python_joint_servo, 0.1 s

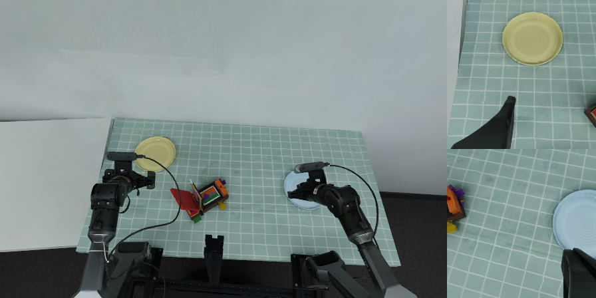R joints 17 52 -48 1 58 -1, 218 -225 237, 50 17 -85, 25 -97 -4, 0. L joints 4 44 -48 1 59 0, 214 314 261, 62 7 -78, 4 -100 -6, 97. Camera -141 30 1025, 53 1 -85, 6 -100 3
right.servo_j([0.304, 0.905, -0.831, 0.017, 1.008, -0.013])
right.gripper.move(0.000)
left.servo_j([0.077, 0.772, -0.831, 0.011, 1.025, 0.005])
left.gripper.move(0.097)

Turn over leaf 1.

right.servo_j([0.297, 0.910, -0.834, 0.018, 1.012, -0.021])
